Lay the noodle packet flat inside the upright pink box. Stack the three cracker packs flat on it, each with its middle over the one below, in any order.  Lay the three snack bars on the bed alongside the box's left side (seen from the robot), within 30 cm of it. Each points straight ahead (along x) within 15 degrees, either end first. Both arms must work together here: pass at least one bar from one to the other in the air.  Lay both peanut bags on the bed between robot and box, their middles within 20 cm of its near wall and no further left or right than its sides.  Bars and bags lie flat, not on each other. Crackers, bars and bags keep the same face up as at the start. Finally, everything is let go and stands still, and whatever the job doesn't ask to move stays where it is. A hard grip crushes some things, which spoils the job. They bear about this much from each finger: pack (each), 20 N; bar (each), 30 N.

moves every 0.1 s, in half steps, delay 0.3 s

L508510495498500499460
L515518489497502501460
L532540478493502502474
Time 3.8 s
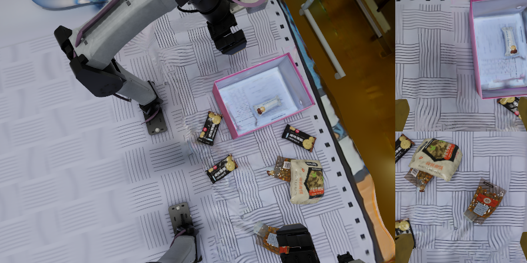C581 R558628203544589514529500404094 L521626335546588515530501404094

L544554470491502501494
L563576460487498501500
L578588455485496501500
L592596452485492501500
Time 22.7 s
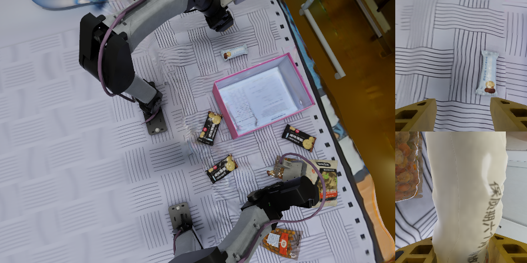C581 R588677230582557501557418500033 L521658367550583527541505409046

R499474502506500490500
R501472503506500490500
R501472503506500490500
R503474503506500490500
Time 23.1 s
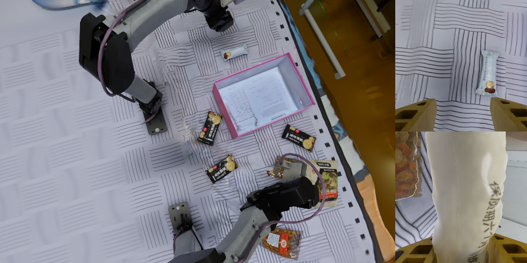C581 R588677230582557501557418500033 L521658367550583527541505409046

R504480506505500491500
R502490505504500495500
R503494503
hold
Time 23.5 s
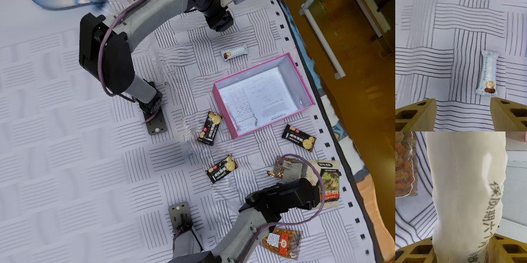C581 R588675230583555502555417498033 L521658367550583527541505409046

hold
hold
R498486506503498497500
R496472509504498495500
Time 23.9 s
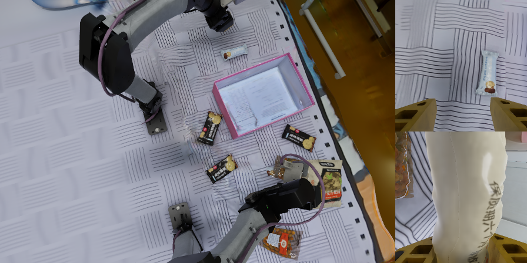C581 R588674230584554503554416498033 L521658367550583527541505409046

R489446528507494494500
R485428544509490493500
R470428587507478498500
R461432618507472505500
R448462641499466513500
R439488646494464521500
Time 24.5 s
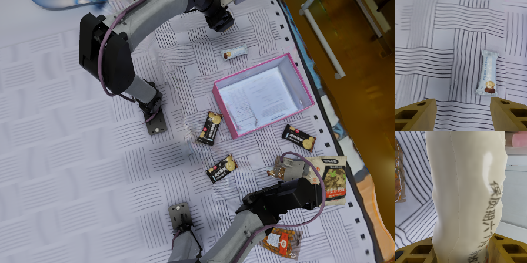C581 R586666234587549507550413496033 L521658367550583527541505409046

R437512645488466525500
R440528644483468528500
R438528643482470525500
R436520643482472523500
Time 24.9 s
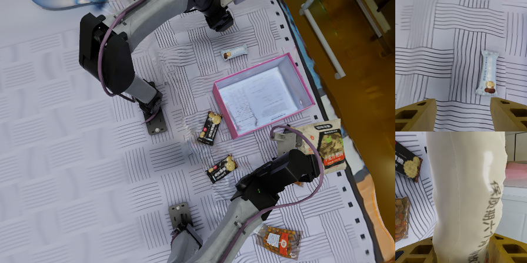C581 R579655257583549526550413502033 L521658367550583527541505409046

R438502639486474518500
R438490637489476517500
R445512620482480519500
R452540606474484522500
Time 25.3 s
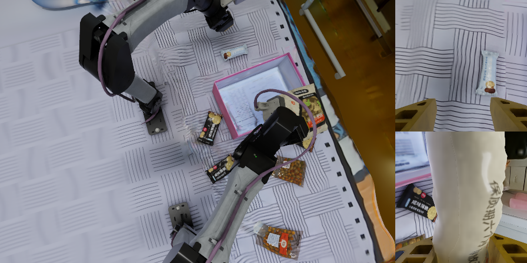C581 R570654282573557538556418516033 L521658367550583527541505409046

R467596562459492527500
R479640522447498531500
R486664492441500531500
R489664483439502530500
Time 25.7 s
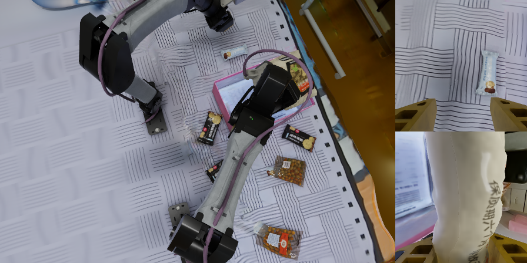C581 R563650304566561544557421523033 L521658367550583527541505409046

R495634485460502521500
R499608487479500511500
R501578487492500503500
R504562495501500498500
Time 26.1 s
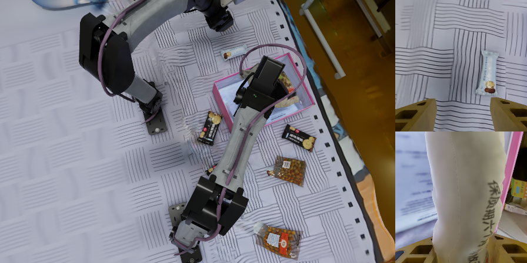C581 R562670307557577529566436540033 L521658367550583527541505409046

R503546503503498499540
R501542503500498500540
R496542499495498502526
R491554490490498505500
